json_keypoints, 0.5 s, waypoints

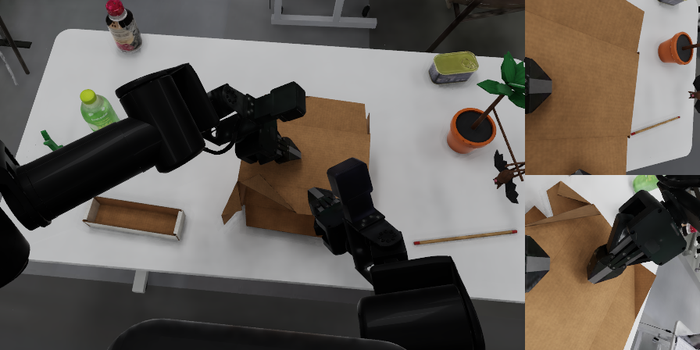R 408 -50 192, 61 46 -64, 60 -80 -1, 0. L 496 3 164, 9 -64 -76, -99 -13 0, 0. Camera 140 4 896, 39 6 -92, 15 -99 0
{"right": {"points": [334.8, -105.7, 268.6, 402.3, -41.9, 191.9, 414.3, -57.9, 191.8]}, "left": {"points": [485.3, 79.9, 255.5, 486.0, 1.4, 164.2, 505.8, 4.1, 164.2]}}

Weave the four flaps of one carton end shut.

{"right": {"points": [330.8, -107.0, 257.5, 399.2, -45.1, 180.2, 410.9, -61.3, 180.2]}, "left": {"points": [484.3, 80.2, 252.2, 484.9, 2.3, 160.3, 504.7, 5.1, 160.3]}}
